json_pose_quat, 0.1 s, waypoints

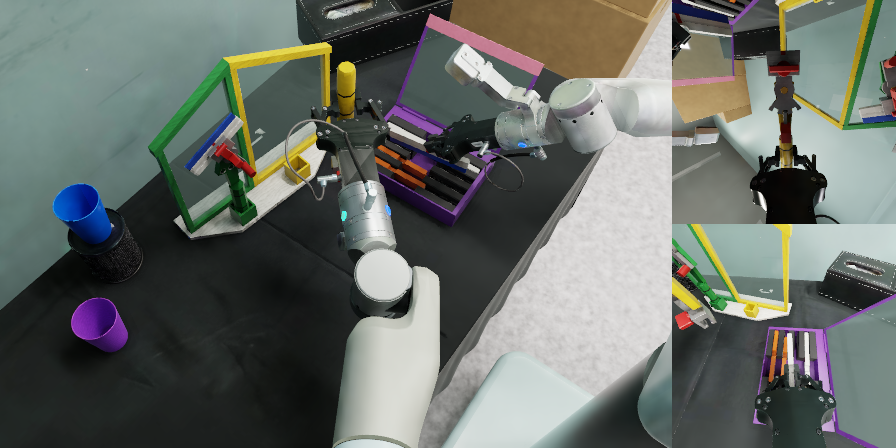R 469 -155 97, 73 11 -67, 14 -99 -1, 9. L 531 7 288, 73 -68 9, 68 73 0, 22. Camera 213 419 840, 33 -40 -86, -78 -63 0
{"right": {"position": [0.469, -0.155, 0.097], "rotation": [0.034, -0.912, -0.062, -0.404], "gripper": 0.009}, "left": {"position": [0.531, 0.007, 0.288], "rotation": [0.688, 0.248, 0.627, -0.269], "gripper": 0.022}}

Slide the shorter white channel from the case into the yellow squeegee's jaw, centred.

{"right": {"position": [0.471, -0.148, 0.115], "rotation": [0.047, -0.905, -0.097, -0.412], "gripper": 0.000}, "left": {"rotation": [0.687, 0.248, 0.629, -0.266], "gripper": 0.000}}
